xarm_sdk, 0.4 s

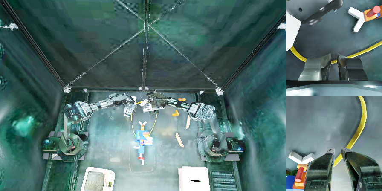R 217 -70 46, -16 -3 -99, 21 -98 0, 8. L 230 65 48, -4 -17 -98, -95 30 -1, 10. Camera -226 20 1231, 44 -2 -90, 1 -100 2
right.set_servo_cartesian([216.7, -69.9, 45.6, -179.8, 9.4, 12.1])
right.set_gripper_position(126)
left.set_servo_cartesian([230.2, 65.1, 47.9, -179.2, -10.3, -107.4])
left.set_gripper_position(164)

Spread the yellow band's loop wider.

right.set_servo_cartesian([214.5, -72.7, 22.4, -180.2, 9.7, 12.2])
right.set_gripper_position(120)
left.set_servo_cartesian([228.0, 71.5, 20.0, -179.9, -9.4, -107.5])
left.set_gripper_position(160)
